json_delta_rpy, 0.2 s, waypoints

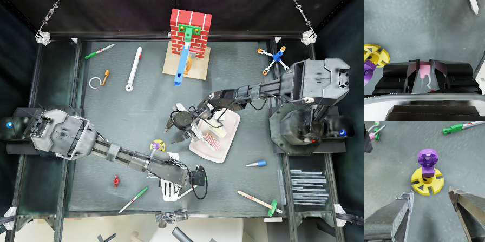R -31 24 68, -47 73 -50, 84 54 1, 41. L -172 51 61, 0 26 -97, -100 3 1, 14. Camera -165 -10 877, 23 -1 -97, -1 -100 1

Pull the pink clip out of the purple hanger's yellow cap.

{"right": {"position": {"x": 0.0, "y": 0.1, "z": 0.1}, "grip": 0.68}, "left": {"position": {"x": -2.1, "y": -10.5, "z": -7.7}, "rotation": {"roll": 0.1, "pitch": -1.5, "yaw": 3.1}, "grip": 0.00}}
